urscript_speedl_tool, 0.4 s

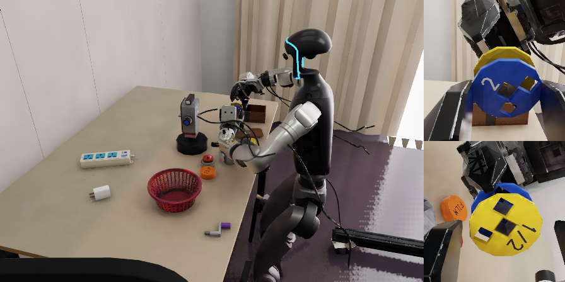R 92 566 1216, -27 25 -93, -57 -82 -6, 54. L 87 574 1189, 26 -25 93, 96 -4 -28, 38. Camera 756, 0 51 86, 100 0 0

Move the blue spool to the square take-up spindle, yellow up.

speedl(in_tool([0.002, 0.001, 0.000, 0.00, 0.00, 0.00]), a=5) # right
rq_move(84) # right
speedl(in_tool([0.000, 0.000, 0.000, 0.00, 0.00, 0.00]), a=5) # left
rq_move(254) # left
